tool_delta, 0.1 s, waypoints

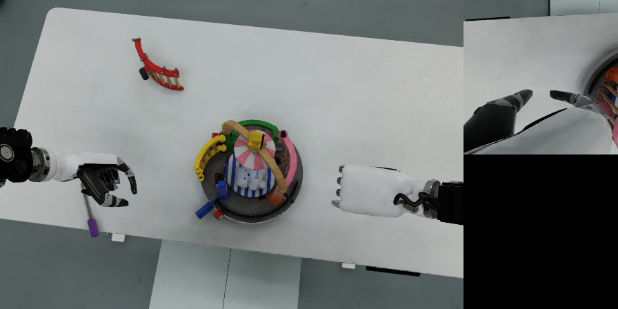R 224 665 102, 8 99 -8, -98 9 16, 21, tips -25 136 200, -32 175 214, -39 127 163, -60 130 156, -82 134 150. L -202 653 115, 76 39 -53, 15 68 72, 31, tips 28 113 189, 30 180 200, 37 127 148, 58 132 142, 80 136 135. Camera 773, -1 96 29, 100 1 0

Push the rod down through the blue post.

R500499500500500500504t500502499i500499500m500500500l500500500 L522515519505509511505t500501500i500499500m500500500
